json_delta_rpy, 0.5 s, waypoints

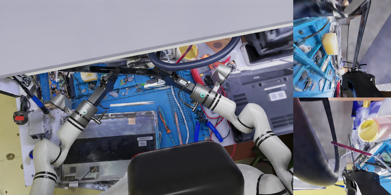R 347 -49 102, 66 74 -7, -10 -1 -99, 4. L 367 75 99, 69 -72 -8, 11 0 99, 4. Camera 147 22 850, 15 -3 -99, -19 -98 0

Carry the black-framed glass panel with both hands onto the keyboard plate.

{"right": {"position": {"x": 8.9, "y": -3.8, "z": -0.1}, "rotation": {"roll": 0.0, "pitch": -0.1, "yaw": -1.5}, "grip": 0.00}, "left": {"position": {"x": 7.7, "y": -4.1, "z": -1.4}, "rotation": {"roll": -0.1, "pitch": 0.0, "yaw": 0.1}, "grip": 0.00}}
